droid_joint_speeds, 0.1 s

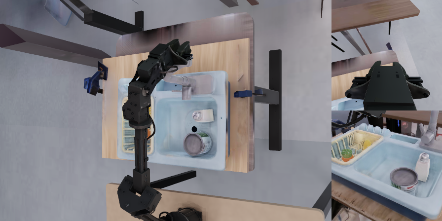R joints -18 32 -53 2 68 -2, 496 -152 238, 63 -18 -75, -28 -96 0, 21. Camera 326 -515 820, 4 58 -82, -3 -82 -58

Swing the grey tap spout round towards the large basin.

[0.00, 0.07, -0.15, 0.00, 0.09, 0.00, 0.57]
